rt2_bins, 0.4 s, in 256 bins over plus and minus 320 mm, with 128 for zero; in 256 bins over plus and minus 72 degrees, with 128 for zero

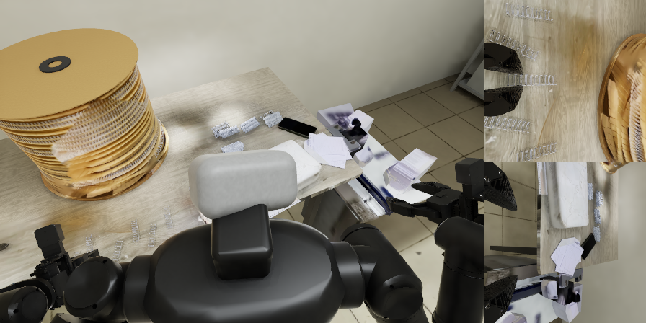R 269 -449 187, 75 30 -59, 37 -93 0, 92. L 209 467 31, 60 20 -77, 32 -95 1, 16. Camera -144 1 849, 65 -2 -76, -6 -100 -2

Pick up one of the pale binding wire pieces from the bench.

0 128 128 128 128 128 128 0 128 128 145 128 128 128 238
